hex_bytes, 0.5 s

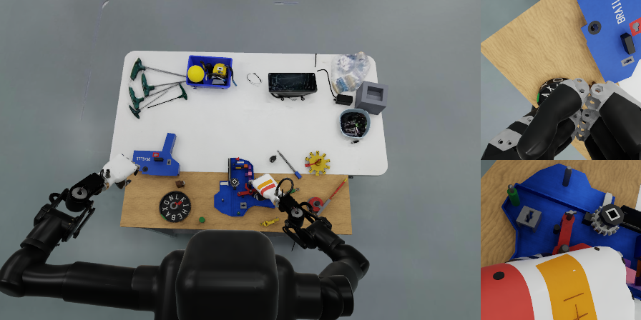R 51 1285 257, -63 77 -13, -35 -14 93, 20, tips -40 129 183, -44 173 202, -46 125 145, -65 132 133, -87 137 128. L -385 1119 277, 18 98 -11, 53 0 85, 21, tips 36 109 196, 39 166 208, 41 119 149, 61 124 139, 84 127 136. Camera 1306, 0 96 29, 100 0 0

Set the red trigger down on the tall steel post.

8048067FD800800800A327FE7E580B805823802800800800800800800800800800800800800800800800BB5800800800800800800800800800800800800800800800
